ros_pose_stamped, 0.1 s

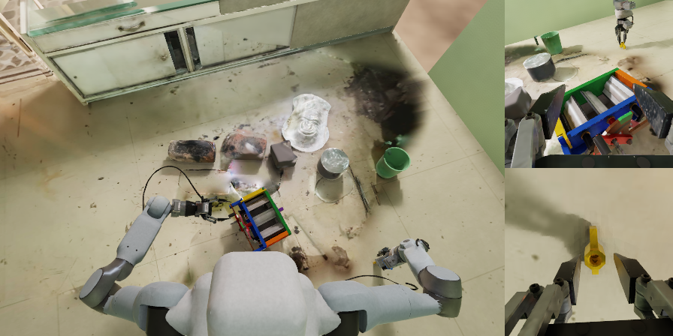R 192 -658 43, 1 0 -100, 90 45 1, 36. L 370 95 319, 3 -97 -26, -99 1 -17, 71. Camera 46 15 1509, 41 -2 -91, 0 -100 2
right_pose: {position: {x: 0.1923, y: -0.6578, z: 0.0427}, orientation: {x: 0.526, y: 0.850, z: 0.002, w: 0.003}}
right_gripper: {position: 0.0364}
left_pose: {position: {x: 0.3705, y: 0.0951, z: 0.3192}, orientation: {x: 0.520, y: -0.598, z: 0.474, w: 0.384}}
left_gripper: {position: 0.0706}

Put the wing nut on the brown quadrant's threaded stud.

right_pose: {position: {x: 0.1894, y: -0.6582, z: 0.0425}, orientation: {x: 0.526, y: 0.850, z: 0.000, w: 0.001}}
right_gripper: {position: 0.0375}
left_pose: {position: {x: 0.3704, y: 0.0952, z: 0.3191}, orientation: {x: 0.520, y: -0.598, z: 0.474, w: 0.384}}
left_gripper: {position: 0.0719}
